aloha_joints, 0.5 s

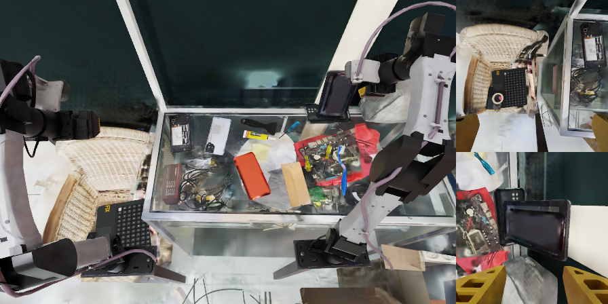R joints -21 109 117 -75 -21 -107, 424 -406 257, 48 21 -85, 87 -4 48, 46. L joints 13 76 97 -83 7 11, 271 354 307, 47 0 -88, 2 -100 1, 94. Camera -96 -16 865, 46 0 -89, -3 -100 -1
[0.229, 1.326, 1.689, -1.456, 0.116, 0.185, 1.00, -0.367, 1.896, 2.045, -1.309, -0.372, -1.864, 0.49]

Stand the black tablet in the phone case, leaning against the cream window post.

[0.229, 1.326, 1.689, -1.456, 0.116, 0.185, 1.00, -0.371, 1.889, 2.058, -1.330, -0.342, -1.873, 0.50]
